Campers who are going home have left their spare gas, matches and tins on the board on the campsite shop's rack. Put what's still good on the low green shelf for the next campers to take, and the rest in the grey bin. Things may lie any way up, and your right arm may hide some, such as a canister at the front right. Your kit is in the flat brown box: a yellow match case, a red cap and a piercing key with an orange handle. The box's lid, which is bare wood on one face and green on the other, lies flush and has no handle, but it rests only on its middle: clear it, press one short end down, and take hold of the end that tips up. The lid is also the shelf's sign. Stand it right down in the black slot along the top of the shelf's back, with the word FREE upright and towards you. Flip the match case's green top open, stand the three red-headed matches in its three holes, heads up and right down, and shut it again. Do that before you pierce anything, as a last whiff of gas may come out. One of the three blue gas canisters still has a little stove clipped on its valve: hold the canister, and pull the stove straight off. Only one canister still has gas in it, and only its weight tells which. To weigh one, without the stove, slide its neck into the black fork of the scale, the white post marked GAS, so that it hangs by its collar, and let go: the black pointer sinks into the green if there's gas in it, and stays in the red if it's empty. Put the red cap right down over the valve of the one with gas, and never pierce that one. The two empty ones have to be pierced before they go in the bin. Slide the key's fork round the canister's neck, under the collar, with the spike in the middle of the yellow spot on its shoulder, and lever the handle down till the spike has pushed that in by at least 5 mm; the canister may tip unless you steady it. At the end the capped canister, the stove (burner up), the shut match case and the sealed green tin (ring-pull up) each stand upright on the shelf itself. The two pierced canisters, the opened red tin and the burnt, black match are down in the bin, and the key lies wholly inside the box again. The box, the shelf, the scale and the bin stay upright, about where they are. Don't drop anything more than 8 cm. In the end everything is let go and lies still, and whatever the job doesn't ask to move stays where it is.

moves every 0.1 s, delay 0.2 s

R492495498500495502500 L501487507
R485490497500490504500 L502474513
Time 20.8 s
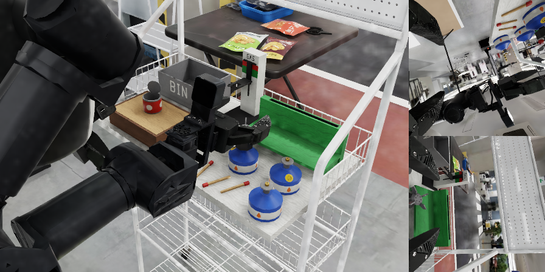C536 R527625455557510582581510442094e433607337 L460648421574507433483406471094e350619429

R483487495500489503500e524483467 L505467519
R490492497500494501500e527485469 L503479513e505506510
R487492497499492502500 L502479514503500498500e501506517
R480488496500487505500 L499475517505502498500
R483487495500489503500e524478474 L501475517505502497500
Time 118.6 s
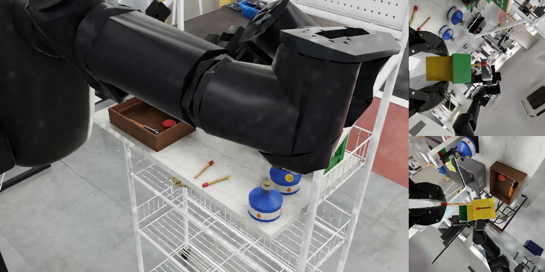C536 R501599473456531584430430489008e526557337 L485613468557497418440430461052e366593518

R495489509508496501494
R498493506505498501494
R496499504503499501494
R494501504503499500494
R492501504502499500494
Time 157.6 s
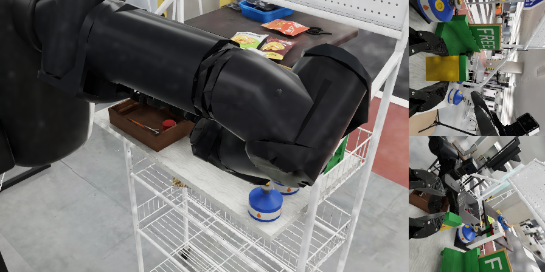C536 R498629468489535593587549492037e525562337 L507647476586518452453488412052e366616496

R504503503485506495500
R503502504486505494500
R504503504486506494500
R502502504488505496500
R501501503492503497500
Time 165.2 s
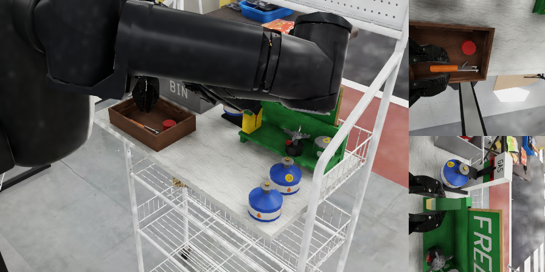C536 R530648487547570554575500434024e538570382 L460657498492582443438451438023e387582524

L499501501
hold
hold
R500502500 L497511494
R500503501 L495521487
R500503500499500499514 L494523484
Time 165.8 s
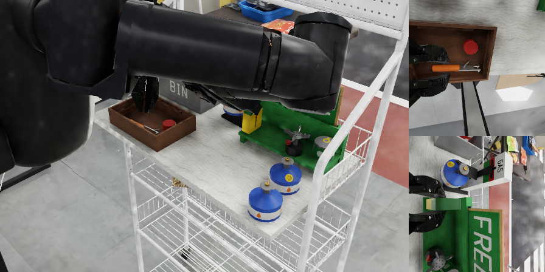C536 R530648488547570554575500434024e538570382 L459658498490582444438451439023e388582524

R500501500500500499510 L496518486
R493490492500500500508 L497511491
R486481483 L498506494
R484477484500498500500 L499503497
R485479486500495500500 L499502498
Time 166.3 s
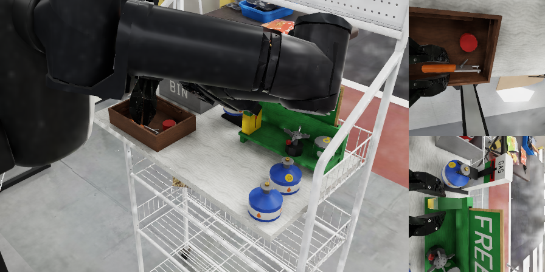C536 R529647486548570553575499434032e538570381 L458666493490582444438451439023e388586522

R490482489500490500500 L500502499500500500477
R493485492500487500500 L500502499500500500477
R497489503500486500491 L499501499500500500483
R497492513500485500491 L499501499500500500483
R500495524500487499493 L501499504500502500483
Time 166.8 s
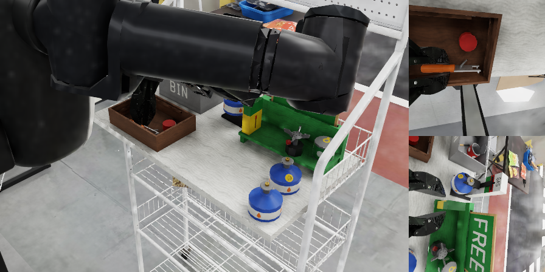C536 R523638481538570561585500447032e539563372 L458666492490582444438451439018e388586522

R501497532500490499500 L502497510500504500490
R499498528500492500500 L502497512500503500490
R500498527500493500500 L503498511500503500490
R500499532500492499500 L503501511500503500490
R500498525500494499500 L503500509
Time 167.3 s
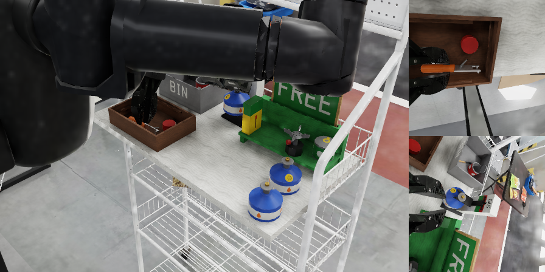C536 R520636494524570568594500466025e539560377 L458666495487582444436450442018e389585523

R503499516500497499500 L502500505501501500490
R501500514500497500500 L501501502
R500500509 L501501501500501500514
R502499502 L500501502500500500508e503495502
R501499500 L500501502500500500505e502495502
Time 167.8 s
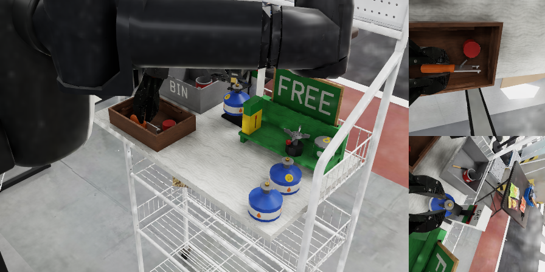C536 R519636504518569570597500475025e539558385 L459666498486582444434450444018e391585523

L500499502
hold
hold
L500495505503500498500
L499491509506500495500
L497491510509499491500
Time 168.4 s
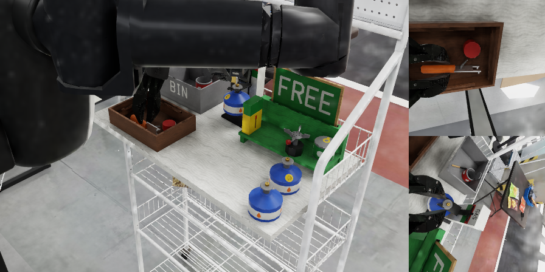C536 R520636505518569570597500475025e539558386 L458667498486582445434451444024e390583523

L495494508511499489500
L493496505511500488500
L492497503510500489500
L494498501507500493500
L495498500506500494500
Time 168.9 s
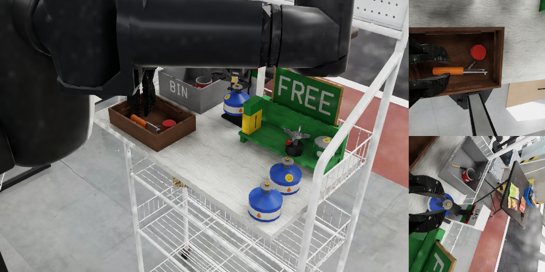C536 R520636505518569570597500475025e539558386 L457664503502592461428474435024e377581525

L495498502507500493500
L494498503507500493500
L495498502506500493500
L495498502505500494500
L497499500503500497500
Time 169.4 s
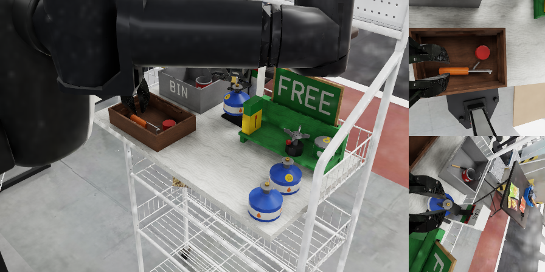C536 R520636505518569570597500475025e539558386 L455663505514596474426493433024e367580525

hold
hold
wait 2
R502508508499497500500 L502501493499500499500
R504516516499495500500 L504501487498500497500
R506514513499497500500 L504506487498500498500
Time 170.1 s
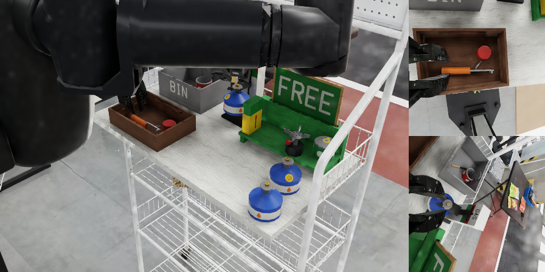C536 R520637505517569570597500476025e539558386 L454662506519596478426499432024e363580524

R504511505 L503511492
R501506502499500500489 L503512495
R499504500500500500489 L502512497
R499503499500500500479 L501507498
R499503499500500500484 L499503499
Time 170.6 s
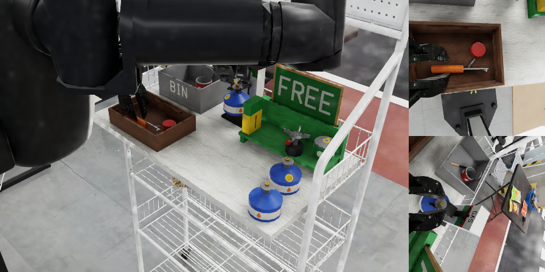C536 R521640510515570570598500479020e539559391 L456666501521595477426500432024e364583523

R499502499500500500491 L500501500500500499475
R499502499500500500493 L500501500500500499475
R500502499499500500493 L499501500500500500484
R500501499499500500493 L499500500500500500484
L500500500500500500484
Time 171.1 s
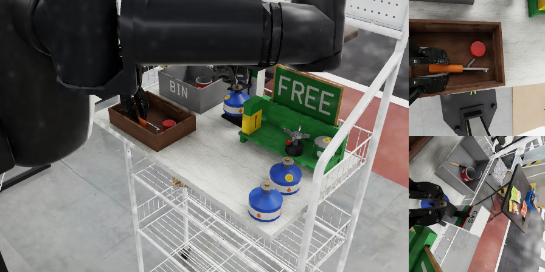C536 R521641510515570570598500479009e539559391 L456667501522595477426500432017e364584523

R500493500
R500487500
R498489498 L499486500
R497495497 L498472501
R491498492 L500468500497497499490
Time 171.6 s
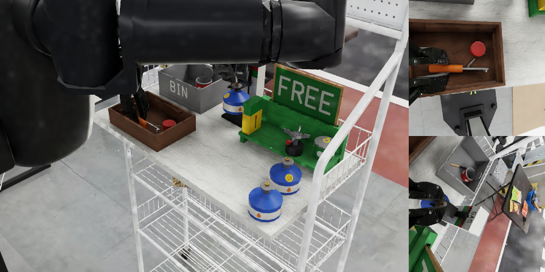C536 R521639510515570569598500479009e539558391 L456667501521595476426499432017e363583523

R487499488 L499472496494495499490
R481501480500497501493 L498480491491493500490
R477502475501496501493 L498486488490491500490
R479502478500496501493 L498491490492492500490
R480502477500493501493 L497492490492493500490
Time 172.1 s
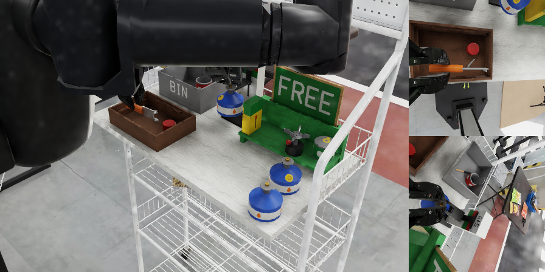C536 R516638503514570570598499481009e539558386 L454654498523592468432492427017e361580523

R482501473501491500493 L497491489491493500490
R482502469500491500493 L497491489490492500490
R480502470500490500493 L498491490491492500490
R482501471501490500493 L497492490491492501490
R482502470500490500493 L498491490491492500490
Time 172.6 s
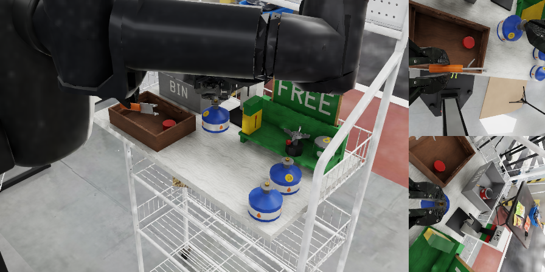C536 R506641488504571571600500495009e539558373 L453650492528586457443479421017e357583521

R489501481500493500493 L499495494494494500490
R487501483500491501493 L497494493493493500490
R482503477501487500493 L497490488489491500490
R484503480500490500493 L497492490491492501490
R482504488500488501493 L497493490490491501490
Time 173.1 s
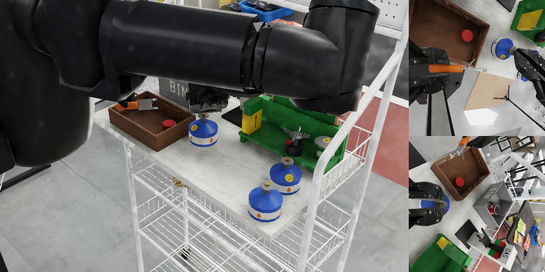C536 R498643475491570570599500513009e537558361 L452646486534579449454467418017e353585518

R478504493501483500493 L497491486487489500490
R479509494500483500493 L497496487486488500490
R480509498500483500493 L498500490485488500490
R485511500500487500493 L497505491485487501490
R489513500500491500493 L497508492485487502490
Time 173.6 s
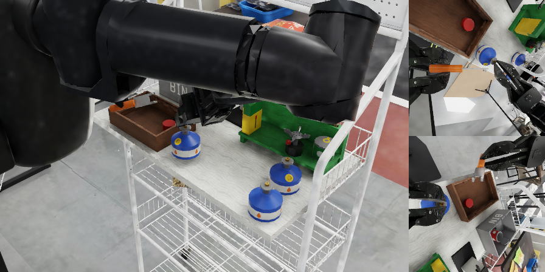C536 R487647469471571565592500540009e536558358 L451642479544566440469448420017e346588514

R495511499500496500493 L497509491485488501490
R499508500 L498509493486488501490e483497490
R500505500 L497509492485488501490
R501504499 L497510491485488501490
R501504498 L496510490485488502490
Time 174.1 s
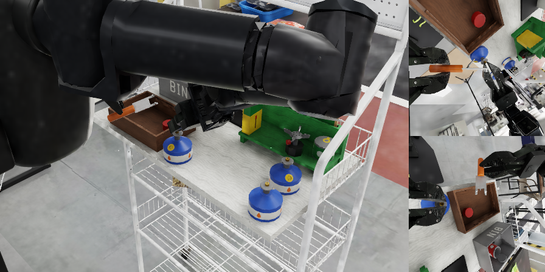C536 R483650469464570562587500550009e537560362 L450645475558549436486428432017e337589507

R501504498 L497509492485487502490
R501504498 L500508490485487501490
R501504498 L501508486486488501490
R501504498 L506506480485488501490
R501504498 L510504476485488501490
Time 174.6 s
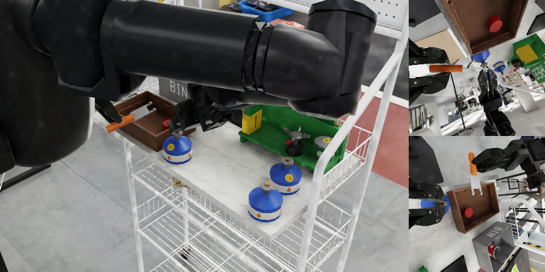C536 R483650469464570562587500550009e537560362 L450649470572533439500412452017e330590500

R501504498 L513503472485488501490
R501504498 L514501470485488500490
R501504498 L514500469484488500490
R501504498 L514501469484488501490
R501504498 L515501469485488501490e498522459
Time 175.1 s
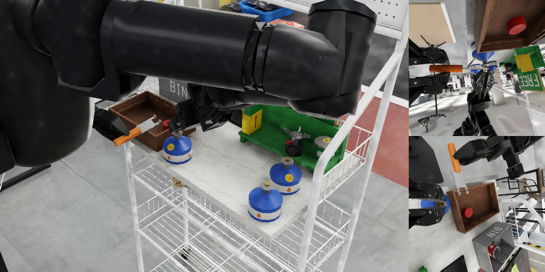C536 R483650469464570562586500550009e537560362 L457651458585519450508403478016e327598489

R501504497 L514500471486489500490e499519458
R501504497 L508500482491493500490
R501504498 L507502487492494500490
R501504498 L509502488492493500490
R501504497 L508501485492494500490
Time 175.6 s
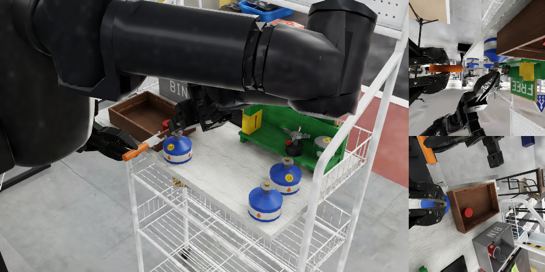C536 R483650469464570562586500550009e537560362 L463651446592509463511401502016e326606472

R501504497 L506501490494496501490
R501504498 L506501497496497501490
R501504498 L507500502497497500490
R501504497 L508500503498497500490
R501504497 L508500503498498500490
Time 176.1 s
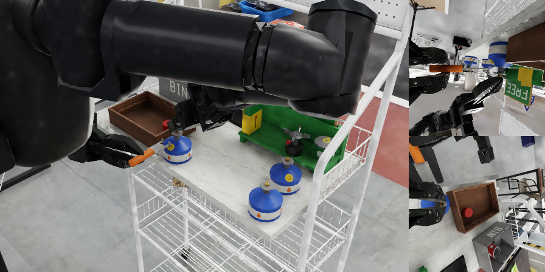C536 R483650469464570562586500550009e537560362 L467652441595506470511401513016e328609464

R501504497 L508500504497498500490
R501504498 L508501504498498500490
R501504498 L505500502
R501504497 L502499501
R501504497
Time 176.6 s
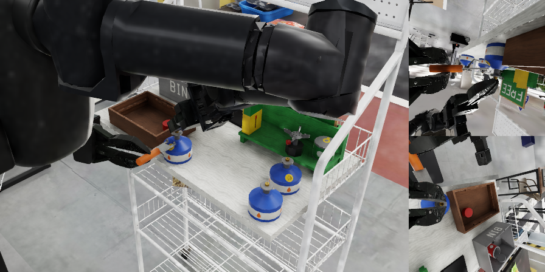C536 R483650469464570562586500550009e537560362 L470652442596505473510402517016e330611462

R501504497
R501504497
R501504498
R501504498
R501504497
R501504497
R501504498499500500514 L500499505499501500490
R500503499500500500512 L501498508499502501490
R500503499500500500509 L500500508
L501500507
L502500507500502500490
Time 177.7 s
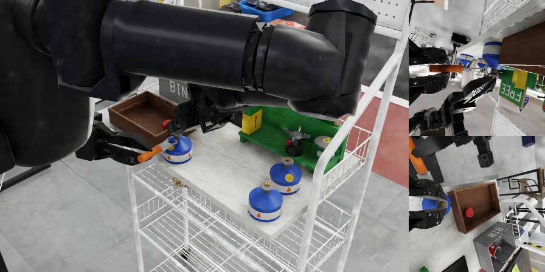C536 R483651469464570562587500550017e537560362 L471652445596506472511402518016e330612464

L502501506
R500500500500500500482 L503499506499500501490
R500500500500500500482 L503498506497500502490
R500500500500500500488 L503497505
R500501500500500500493 L503497505497500502490
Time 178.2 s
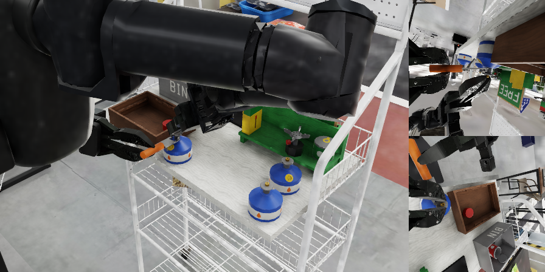C536 R483651469464570562587500550011e537560362 L472651448595506471513403520016e332612467

R500501500500500500493 L503496505496501503490
R500500500500500500493 L503496505497501501490
L501501503503500497490
L499507500508500495490
L499509498510500494490
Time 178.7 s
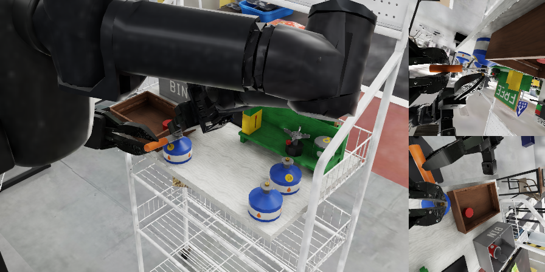C536 R483651469464569562587500550009e537560362 L474650450595507470515404524016e333613468

L499510499511500494490
L500507500507500496490
L500506500507500496490
L501508501508500495490
L501507501507500496490
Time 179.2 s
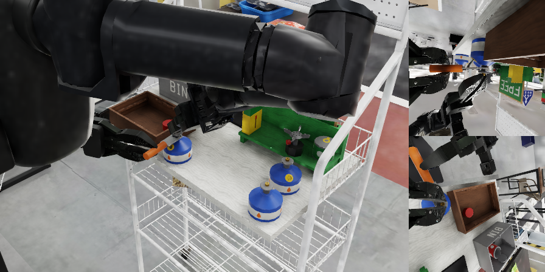C536 R483651469464569562587500550009e537560362 L473653450596503471505400508017e334614467

L501507501508499496490
L500508502508499495490
L500507502508500495490
L501505502505500498490
L501502502
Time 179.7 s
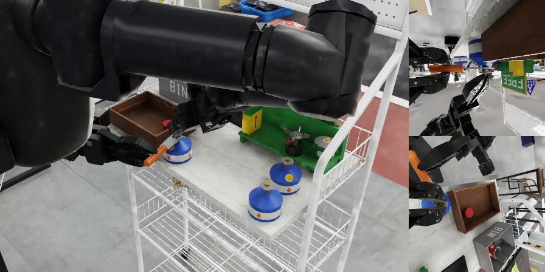C536 R483651469464569562587500550009e537560362 L473657449596498471497400494017e335615466

L500502502
L500502502
L500502502
L500502502
L500502502
L500501502
L500496502494500504490
L500490502487501508490
L499486502485501509490
L499485501485501509490
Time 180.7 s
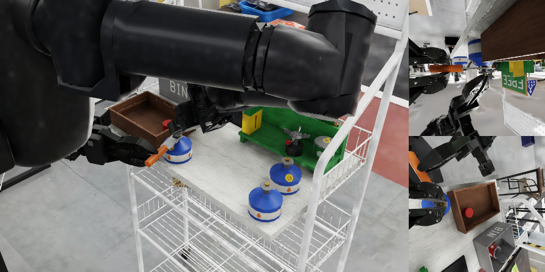C536 R483651469464569562587500550009e537560362 L474656450596500471500400498017e336615466

L497486498487501507490
L496488496489501505490
L493495489496501500490
L490502484504501497490
L484502474503501498490
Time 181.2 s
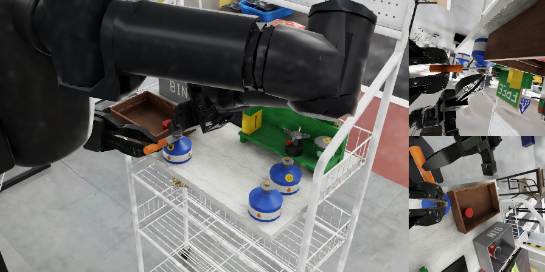C536 R483651469464569562587500550009e537560362 L473651450595506469512403520017e333613468

L481498468501500498490
L485497473e488493483
R501485499 L493498486
R501470498 L498497497
R500466503 L499498498
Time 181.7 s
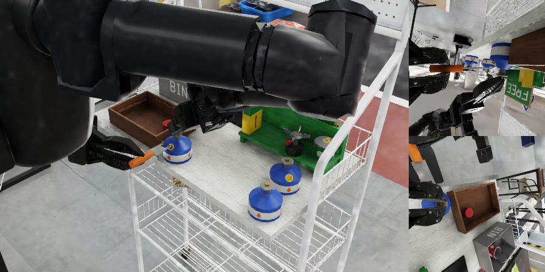C536 R483651468464570562587500550009e537559362 L467652440595505469510402515016e328610463

R500464508 L499498497
R499460509502498501493 L498500497
R500466509502498500493 L499499498
R501476521 L499499498
R498481531
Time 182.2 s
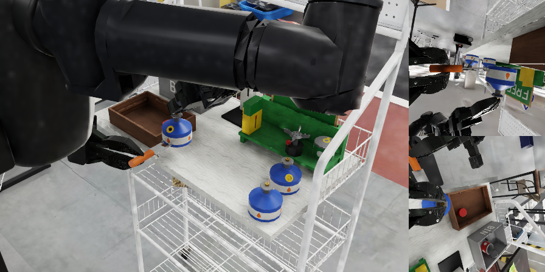C536 R484636468463570561586501551009e536554359 L467651440595504469509402515017e328610462

R500484530
R501489531502499500493
R499492536
R498492540
R499495527
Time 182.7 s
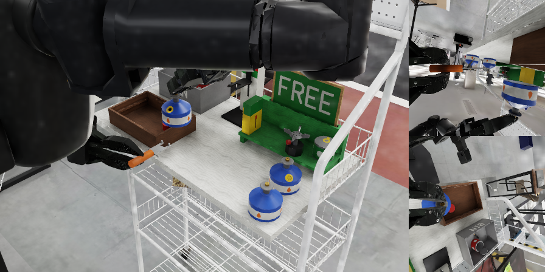C536 R482630481462570560585501552009e539550371 L467651439595504469509402515017e328610462

R499495527
R498495534
R497492541502499500493
R500493528
R499494528
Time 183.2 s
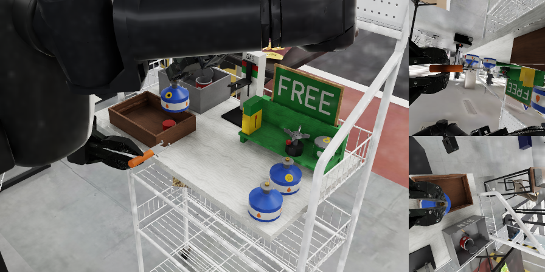C536 R481630496462570560585501553009e539549387 L467651439595504469509402515017e328610462

R497495534
R496492540
R500493527
R499493527
R497494534501499501493
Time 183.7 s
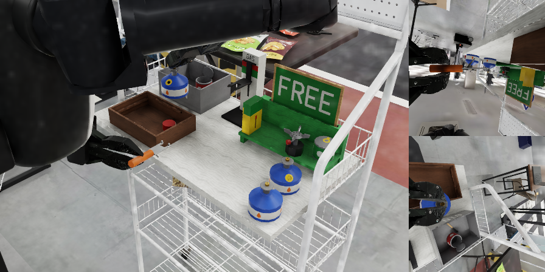C536 R479629511462570560585501553009e536548402 L467651439595504469509402515016e328610462

R495492540
R500494528
R499494528
R498494534
R496492538
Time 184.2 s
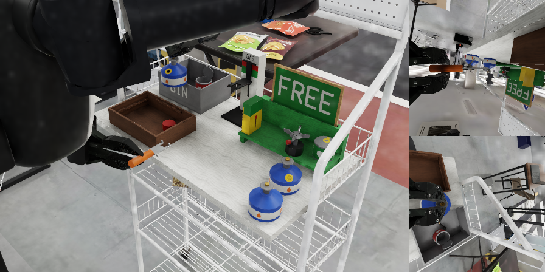C536 R478628525461570559584501554009e532548414 L467651439595504469509402515016e328610462

R500493527
R502496523501500500493
R503497523
R503497522502499500493
R504497518
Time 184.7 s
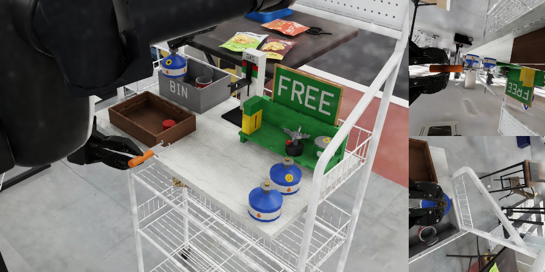C536 R477627538461570559584501554009e525549425 L467651439595504469509402515016e328610462

R503497515
R500496512
R501497510
R502498509
R503498509501499501493
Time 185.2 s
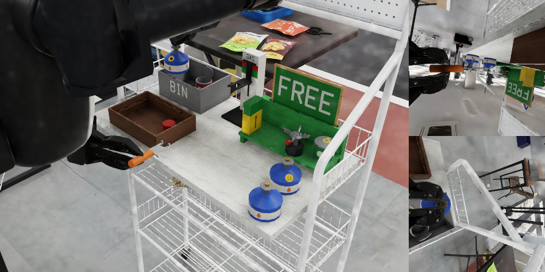C536 R478628545460570559584501555009e522550430 L467651439595504469509402515016e328610462

R503497509
R503497509
R501496506
R499496503
R498496503
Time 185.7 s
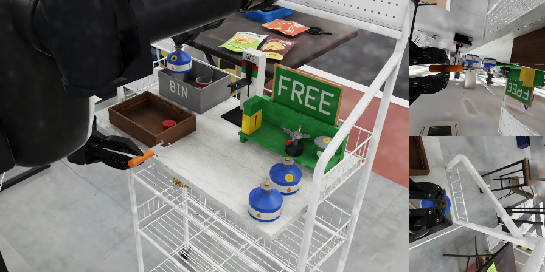C536 R480629548460570559583501555009e520551432 L467651439595504469509402515016e328610462

R498496503
R499495503
R499495503
R499496502
R499497502
R500498501
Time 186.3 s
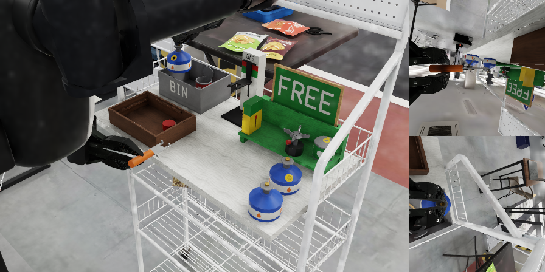C536 R480629548459570559583501556009e520552432 L467651439595504469509402515016e328610462

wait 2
R499505501
R498512502499500500493
R499527500
R500537498
R501530497
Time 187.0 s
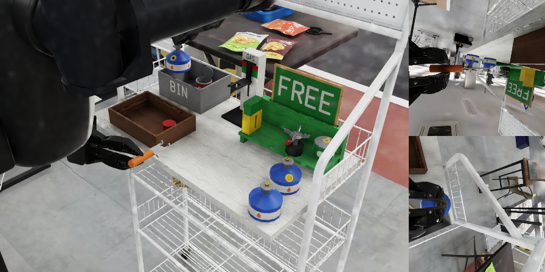C536 R479631549459569560583501556009e519553433 L467651439595504469509402515016e328610462

R497534495
R500530501
R501531497
R500523497
R500509500500500500514
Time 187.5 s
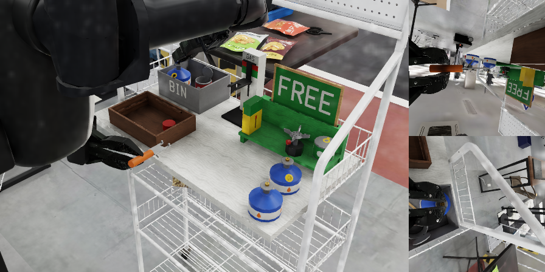C536 R479646549459570559583501556009e516562435 L467651439595504469509402515016e328610462

R499505499499500500510e500508499
R500503499499500500507e500506498
R500503498
R502504497
R502504497
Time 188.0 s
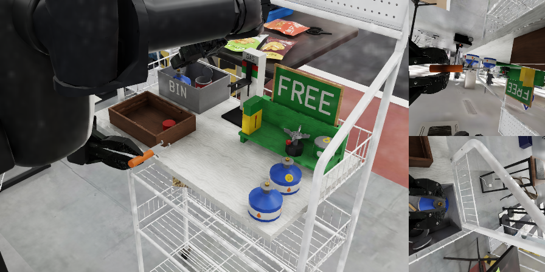C536 R479649550459570559583501556017e516565435 L467651439595504469509402515016e328610462

R501503498
R507495488499500500506
R514487477499499499506
R514486482500499499505
R510488481499498499500
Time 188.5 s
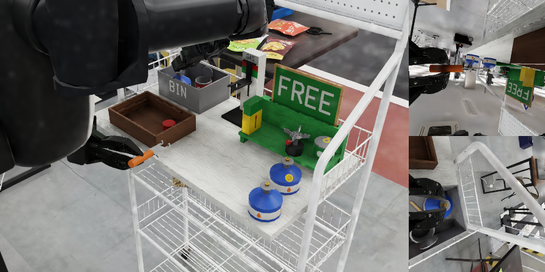C536 R481648546459570558583502556020e518564432 L467651439595504469509402515016e328610462

R513491474498497498500
R518489474499498497500
R516490473498498498500
R515491471498497498500
R518491471498497498500
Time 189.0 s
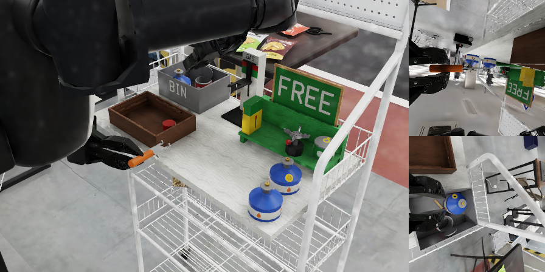C536 R490643534460573555582501558023e527557422 L467651439595504469509402515016e328610462

R517491470498497498500
R518491471498497497500
R518491471498497497500
R517491472498498498500
R518491471497498498500
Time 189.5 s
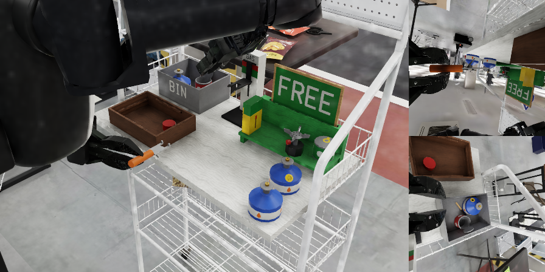C536 R500639519460577551579500562023e534551410 L467651439595504469509402515016e328610462

R518491471497497498500
R518491472498497498500
R519492471498498497500
R518492471498498497500
R517493471498497498500
